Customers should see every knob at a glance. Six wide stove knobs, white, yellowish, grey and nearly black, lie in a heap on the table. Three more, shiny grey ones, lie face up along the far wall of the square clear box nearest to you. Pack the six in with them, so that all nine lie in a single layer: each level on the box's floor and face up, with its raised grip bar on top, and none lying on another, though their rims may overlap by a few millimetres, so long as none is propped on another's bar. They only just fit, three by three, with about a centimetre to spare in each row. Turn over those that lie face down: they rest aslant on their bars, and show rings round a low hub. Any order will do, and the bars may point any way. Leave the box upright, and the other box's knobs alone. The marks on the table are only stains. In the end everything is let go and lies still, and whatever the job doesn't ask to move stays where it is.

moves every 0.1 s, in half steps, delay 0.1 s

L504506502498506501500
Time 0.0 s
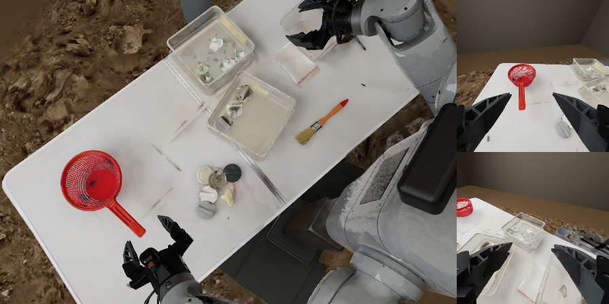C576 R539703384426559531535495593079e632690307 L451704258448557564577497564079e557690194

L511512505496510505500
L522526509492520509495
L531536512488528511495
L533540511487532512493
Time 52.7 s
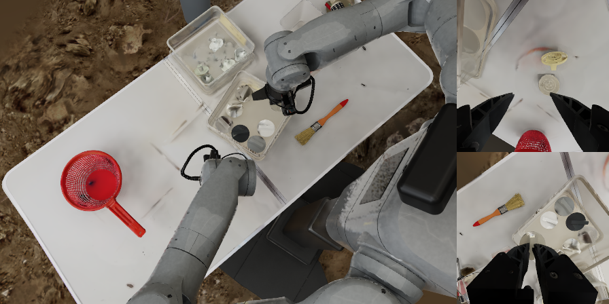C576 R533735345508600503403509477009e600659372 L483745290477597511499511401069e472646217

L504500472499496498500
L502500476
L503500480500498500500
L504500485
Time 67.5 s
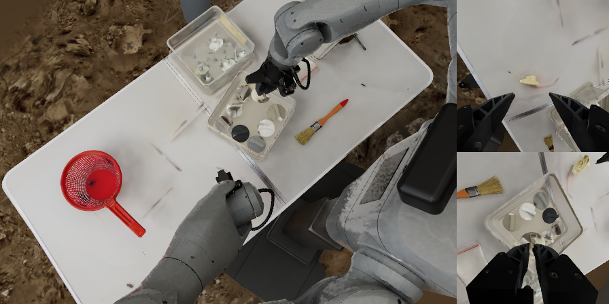C576 R521734351482597486407478469009e605645377 L500744281497598519462482591065e470626220

R496498501520510473492 L506502495486516532500e502490600
R497498502523512473492 L508502497485516531500e508490613
R493498500514506485492 L502500499491512519500
R493498498 L503500500498504504500
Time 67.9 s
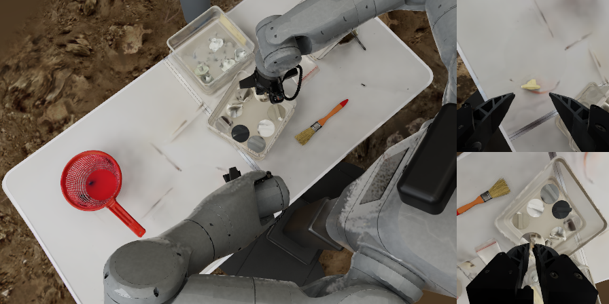C576 R522735351499600500403500476009e594647376 L500744280478597511474483595065e470625235

R499500506
R501500504
hold
hold
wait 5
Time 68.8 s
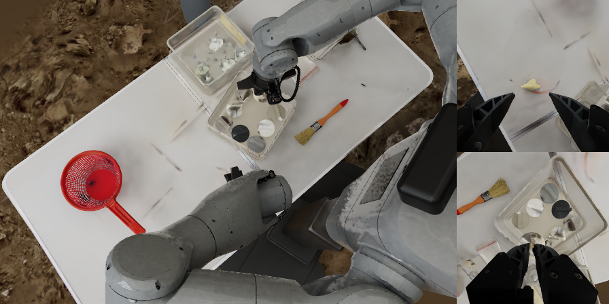C576 R522735351500600501403501476009e592647376 L501744280478597511475484595065e470626237

L500500500501494502500
L498500501501488502500
L504502505504476499500
L500500507507468500500
L498500507507466502500
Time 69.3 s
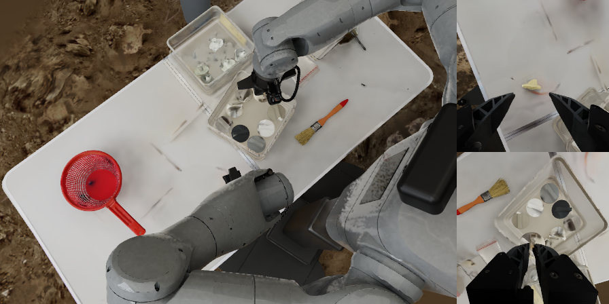C576 R522735352500600501403501476009e592647376 L501744280477597509462482591065e470627237

L495500506508464504500e508492534
L495500506508462504500e504506519
L496500505508462504500
L502500509508462501500
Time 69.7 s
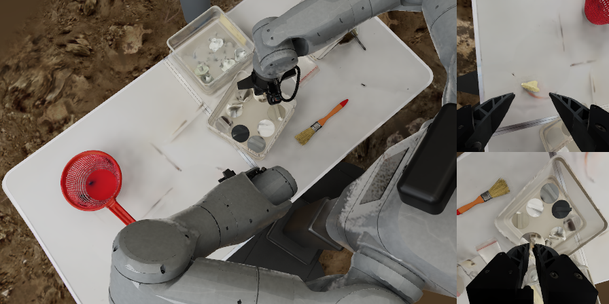C576 R522735352500600501403501476009e592647376 L500744281472596507439476576065e471627242

L505502506507462500500e500528493
L502500509508462501500e502516506
L500500510508464501500
L500500507508462501500
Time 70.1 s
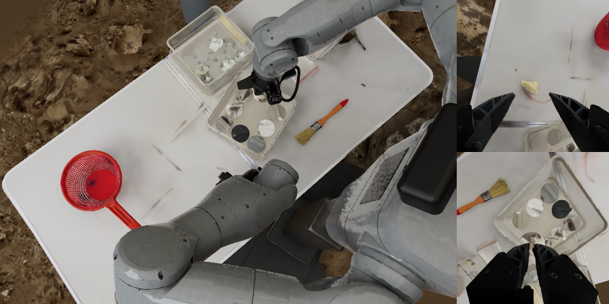C576 R522735352500600501403501476009e592647376 L500744281469595504421472555065e471632241

L502500506508462501500e505498524
L502502506508462501500e507492530
L493498508508464504500
L496500505507462502500
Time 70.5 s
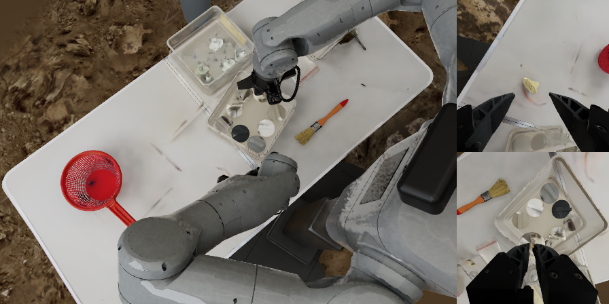C576 R522735352500600501403501476009e592647376 L500744282468595500409469529065e472633243

L502502506508462501500
L502502506508462501500
L502500506508462501500
L500500507508460501500
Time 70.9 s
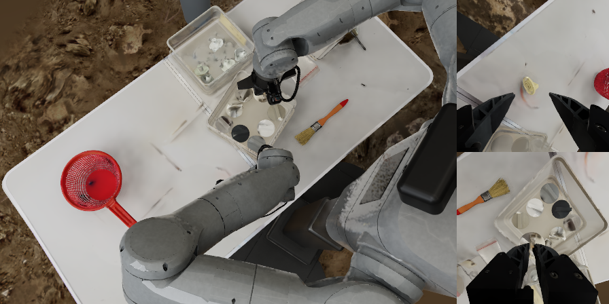C576 R522735352500600501403501476009e592647376 L500744282467594496406467501065e472636244

L502502506508460501500
L502502506508462501500e502498513
L502500503508462501500e503492518
L496498505507462502500
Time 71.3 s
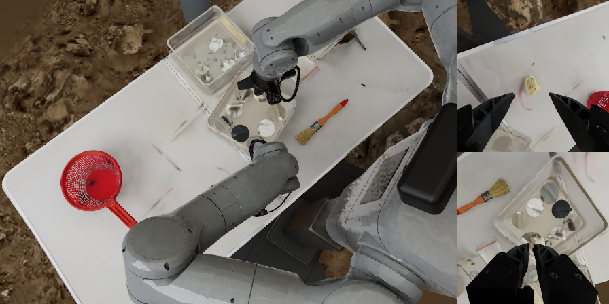C576 R522735352500600501403501476009e592647376 L501744283468594492410467471065e472638244

L498500504507462502500
L500500507508462501500
L502502503508460501500e502494509
L501502504508460501500e502486513
